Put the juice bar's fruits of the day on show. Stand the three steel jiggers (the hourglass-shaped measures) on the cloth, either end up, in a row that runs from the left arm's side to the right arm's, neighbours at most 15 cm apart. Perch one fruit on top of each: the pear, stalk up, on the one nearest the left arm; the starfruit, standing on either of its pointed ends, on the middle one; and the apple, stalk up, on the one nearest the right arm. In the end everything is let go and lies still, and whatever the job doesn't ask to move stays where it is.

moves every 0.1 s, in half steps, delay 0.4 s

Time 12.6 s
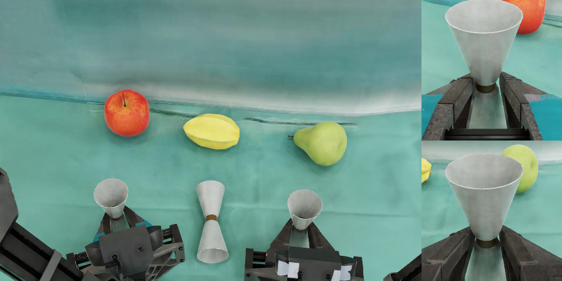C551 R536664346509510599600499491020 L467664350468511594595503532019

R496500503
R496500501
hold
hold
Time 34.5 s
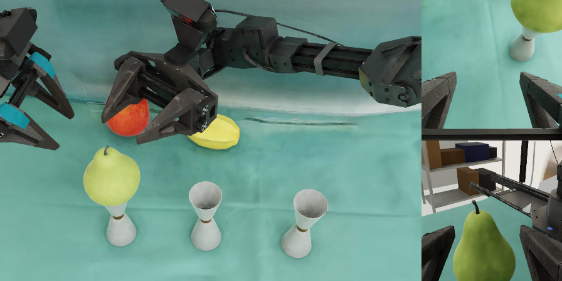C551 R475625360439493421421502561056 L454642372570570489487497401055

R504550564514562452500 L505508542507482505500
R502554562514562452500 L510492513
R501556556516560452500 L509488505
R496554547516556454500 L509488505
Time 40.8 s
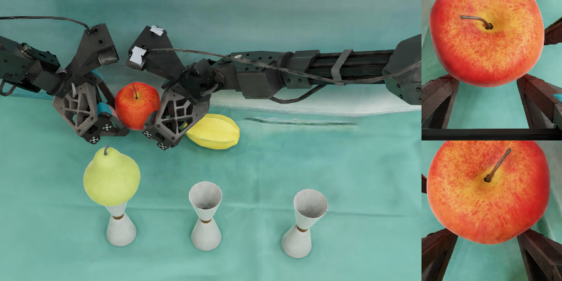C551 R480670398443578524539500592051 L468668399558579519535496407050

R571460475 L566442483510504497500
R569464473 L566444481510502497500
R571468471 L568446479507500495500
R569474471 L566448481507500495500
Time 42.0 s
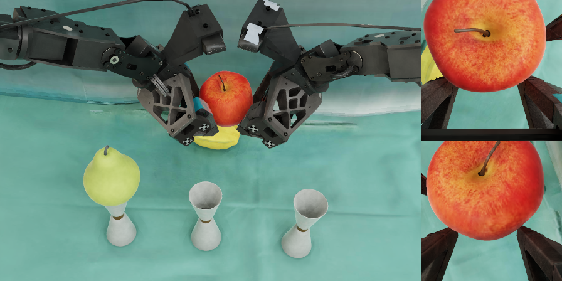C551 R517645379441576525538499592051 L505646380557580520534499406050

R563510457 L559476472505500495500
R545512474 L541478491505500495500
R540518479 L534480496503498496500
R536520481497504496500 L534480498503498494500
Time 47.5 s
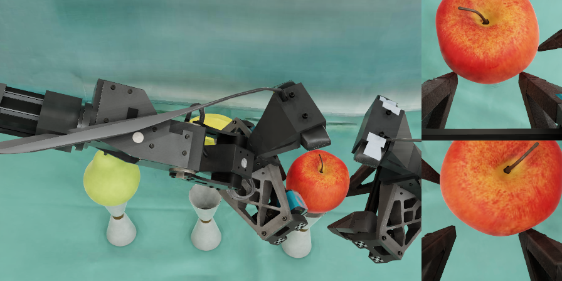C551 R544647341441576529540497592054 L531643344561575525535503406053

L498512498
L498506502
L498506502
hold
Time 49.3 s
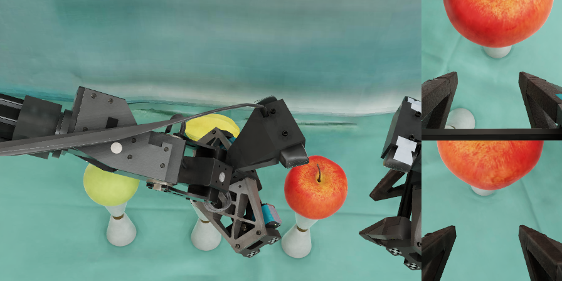C551 R553642336449581527539494592054 L521645342554580526531510405053

R492488503 L466538640518522562500
R492490503 L467538635518522560500
R492492503 L467534633520520560500
R494494503 L479514587513512537500
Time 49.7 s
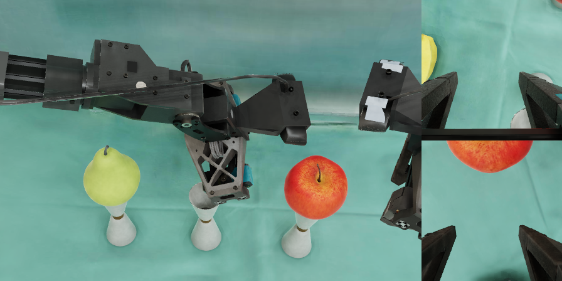C551 R556632335469594518540496592054 L513649363525592530508529405053

R496496503 L492498543506504513500
R498496502 L502490512
L504490503
L504490503
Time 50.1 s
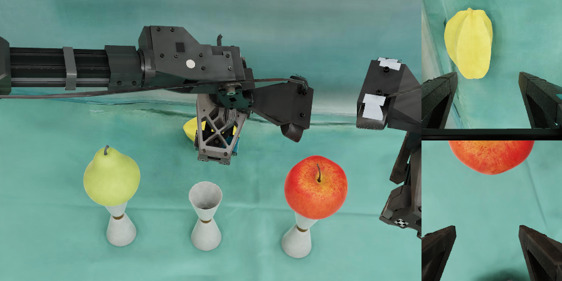C551 R555632335469594517539496592054 L507657385494592538482537409053

L504490503
L504490503
L502492502
L502496502
L500496500
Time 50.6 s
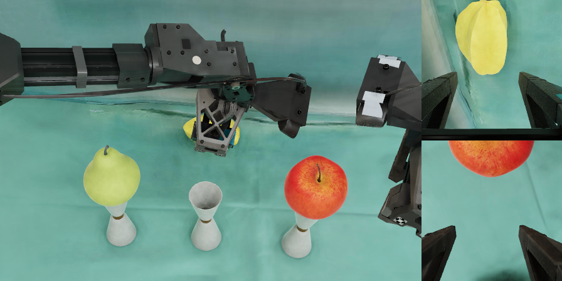C551 R554631335469593518539496592054 L506658388491591539480537409053

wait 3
L499524506502500498500
L495548511501502494500
L494558515
L490556519
L489546522
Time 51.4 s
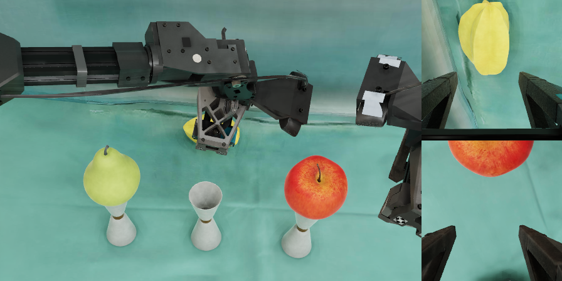C551 R555631335469593518540496592054 L507657388492591540479538410053

L488548518
L490544515
L490544513
L487534510
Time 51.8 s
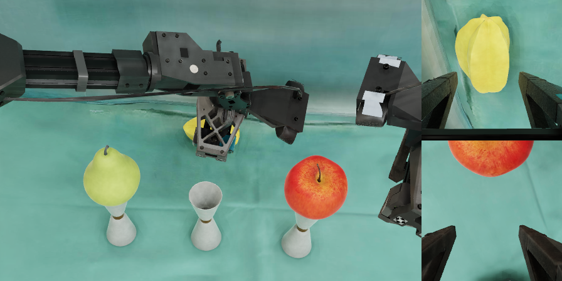C551 R555631335469593518540496592054 L507663390497591541478539411053

L489524508
L490518503
L488516504
L490516501
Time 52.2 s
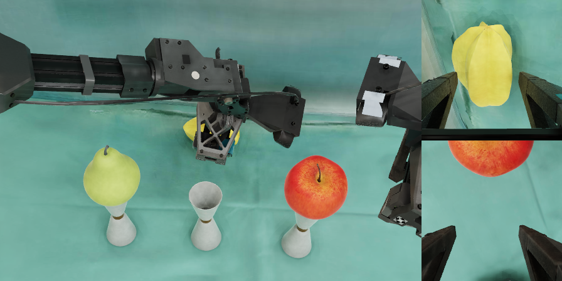C551 R555631335469593518540496592054 L507668392497591541478539411053

L490516501
L492512503
L494508501
L496504503
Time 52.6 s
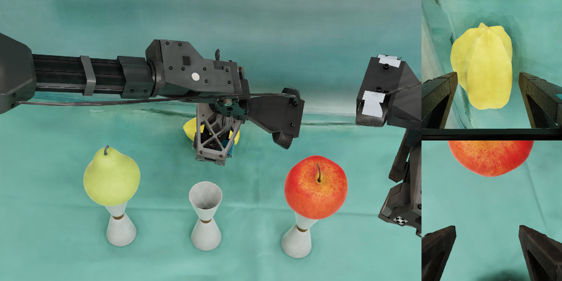C551 R555631335469593518540496592054 L507669393497591541479539410053

hold
hold
hold
L500500500500500500460
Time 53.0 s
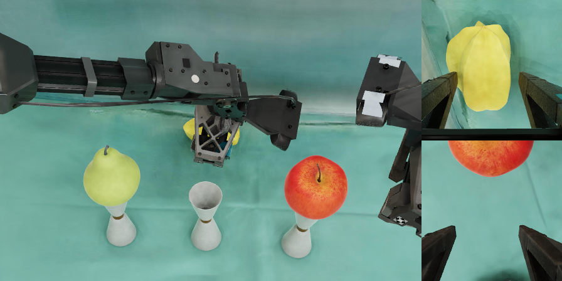C551 R555631335469593518540496592054 L506671393495591540479539410053

L500498500500500500460
L500502498500500500460
L500502498500500500460
L499502496500500500461
L500502498500500500461
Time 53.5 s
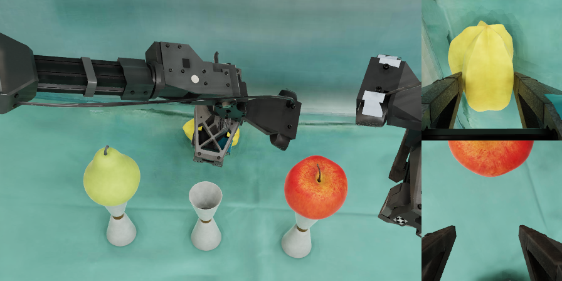C551 R555631335469593518540496592054 L506671393495591541479539410040

L501460496496504499490
L501422492493506495490
L501388478478518485490
L506364469468528470490
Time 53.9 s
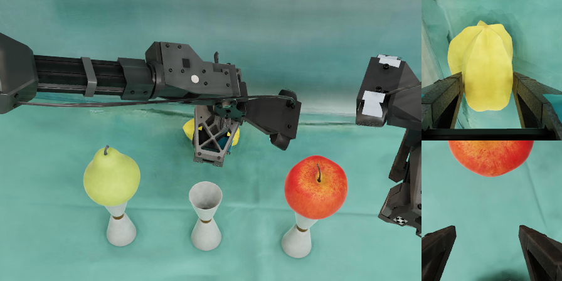C551 R555631335469593518540496592054 L506671393495591541479539410039

L501364464459534465490
L499380458457534463490
L498394450455534464490
L499404444455536466490
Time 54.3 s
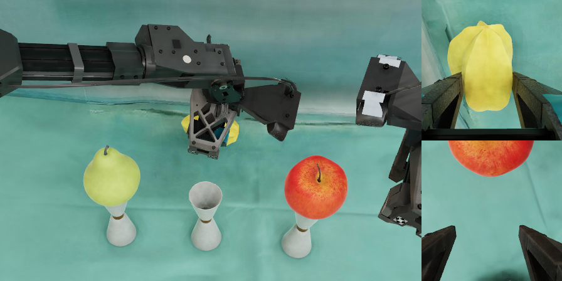C551 R555631335469593518540496592054 L506662390500595531473530409039

L498414440455536466490
L498422440455536464490
L496432438453536466490
L496438438453536466490
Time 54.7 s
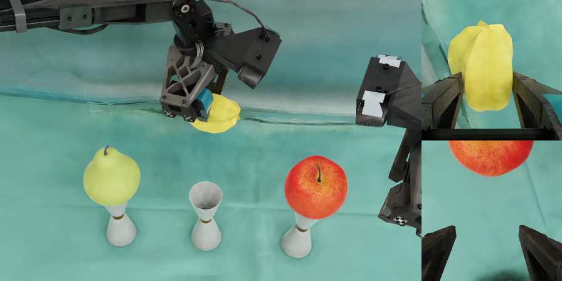C551 R555631335469593518540496592054 L505645382522597502457512410038

L496448440453536466490
L496454442453538464490
L497466444451538464490
L495478448451538466490
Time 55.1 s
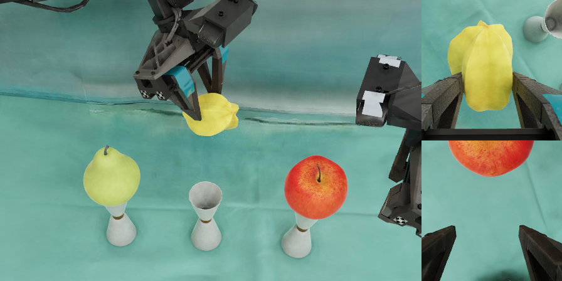C551 R555631335469593518540496592054 L504635372537588469439497421038

L496492452449538468490
L496494454449538468490
L497500460449538468490
L498502466451538466490
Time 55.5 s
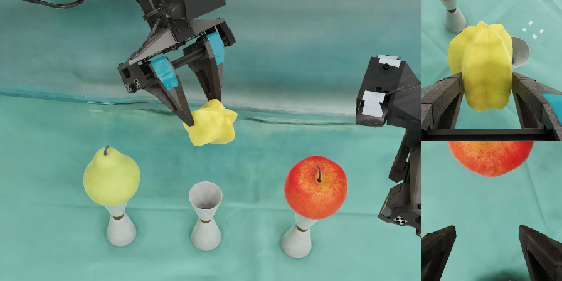C551 R555631335469593518540496592054 L503628362542567439422492438038

L499510476455534467490
L499520478462530471490
L500512486475518479490
L503500492488510487490
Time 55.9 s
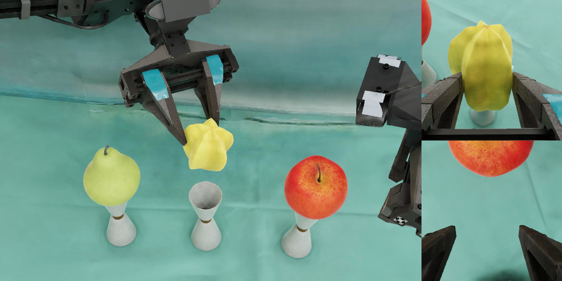C551 R555631335469593518540496592054 L502629354534538414409491460038

L505486493497506490490
L507486493497504490490
L505486493499504492490
L505490493499504492490
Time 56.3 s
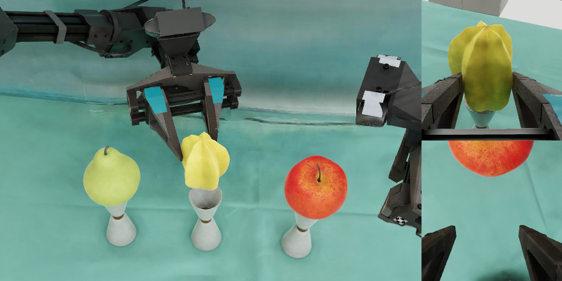C551 R555631335469593518540496592054 L501634352525517405403496474038

L503492494499502494490
L501496496
L502496498
hold
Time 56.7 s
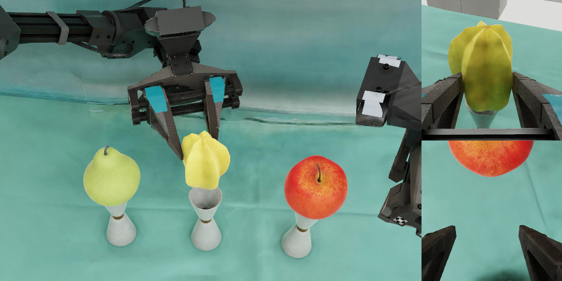C551 R555631335469593518540496592054 L501633352524516404403497475038

hold
hold
hold
L501502492499500496490
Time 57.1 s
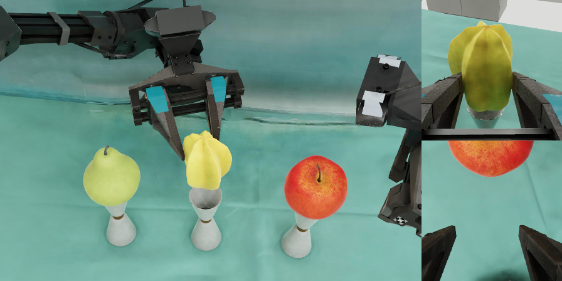C551 R555631335469593518540496592054 L501632352524515404403499476038

L504504483499500494490
L504512481
L500518488
L499522492
L497528496
L498528498
L496528499
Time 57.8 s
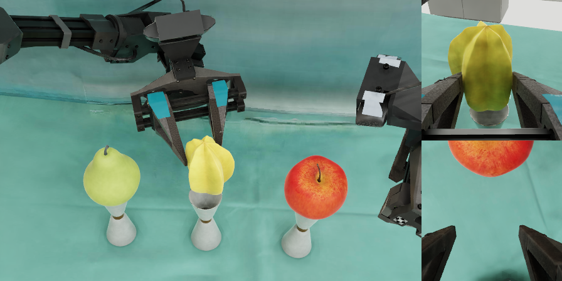C551 R555631335469593518540496592054 L502633350524514404403503477038

L496522499
L496516499
L496512497
L496510497
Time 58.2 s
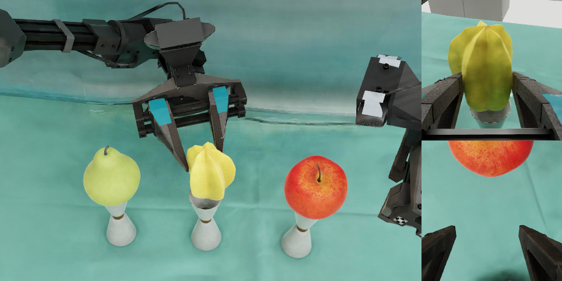C551 R555631335469593518540496592054 L502635349524514404403504476038

L496510499
L496510499
L498508498
L498506498
L498504500
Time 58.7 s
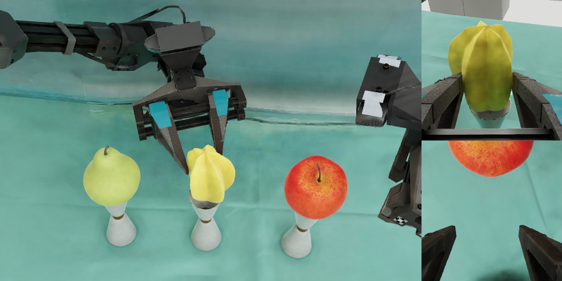C551 R555631335469593518540496592054 L502637349524514404403503476038

hold
hold
L500500500500500500518
L500502500502500500518
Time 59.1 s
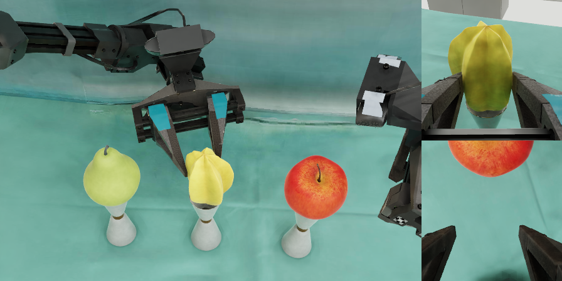C551 R555631335469593518540496592054 L502638349524514404403502476038

L500500500500500500515
hold
hold
hold
hold
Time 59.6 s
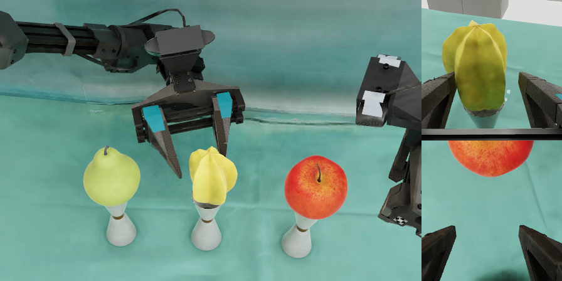C551 R555631335469593518540496592054 L502638349524514404403502476054

L491482527
L481468555502500500500
L476420531510498501500
L472384500518496502500
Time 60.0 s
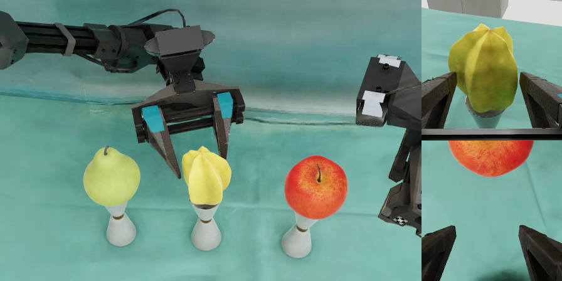C551 R555631335469593518540496592054 L502638349524514404403502476055

L459354467531498502500
L446352455539500505500
L441400510545500508500
L444442566547500508500
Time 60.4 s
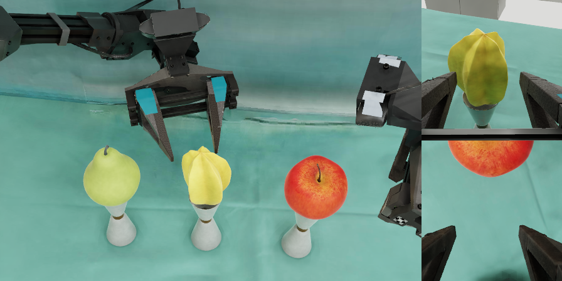C551 R555631335469593518540496592054 L499632353523516404403500476055

L465478569531498506500
L482482549516494502500
L494486517508496499500
L501486504506498497500
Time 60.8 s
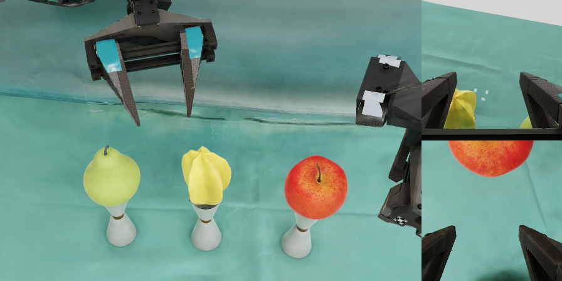C551 R555631335469593518540496592054 L490612350521538410402501478055

L500486502506498497500
L501484504503498496500
L503488504
L502492502
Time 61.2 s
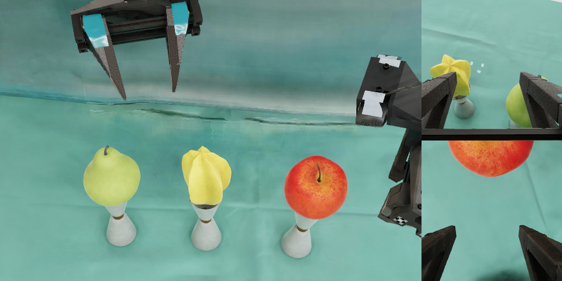C551 R555631335469593518540496592054 L487611357521546414403500477055

L502494500
hold
hold
hold
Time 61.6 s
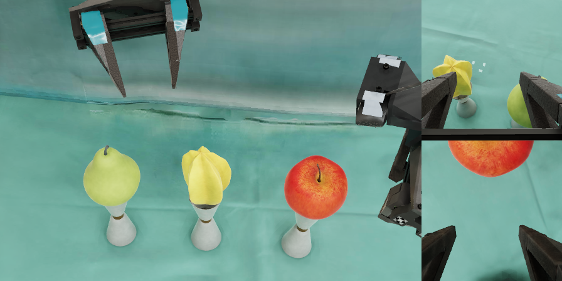C551 R555631335469593518540496592054 L487610357521547414403501476055

hold
hold
hold
hold
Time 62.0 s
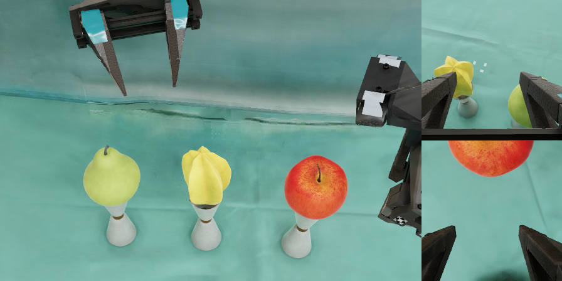C551 R555631335469593518540496592054 L487609357522547415403502476055

hold
hold
hold
hold
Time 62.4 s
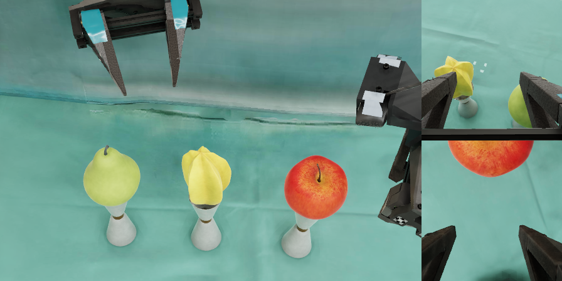C551 R555631335469593518540496592054 L487609357522547415403502476055

hold
hold
hold
hold
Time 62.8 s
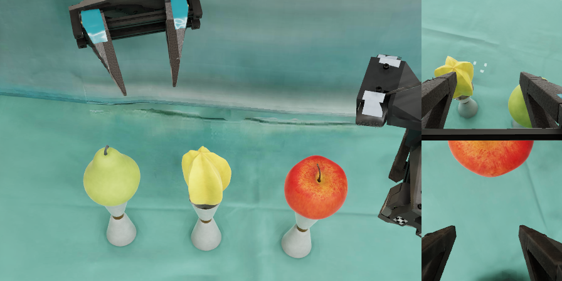C551 R555631335469593518540496592054 L487609357522547415403502476055

done
